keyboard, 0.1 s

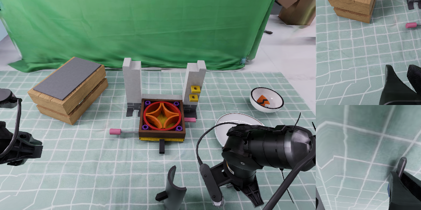R 227 492 191, 32 94 8, -26 0 97, 8. L -247 333 197, 6 85 52, 99 1 -12, 27. Camera 517, 2 73 69, 100 -3 0

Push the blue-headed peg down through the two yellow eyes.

R> x8 L> x1
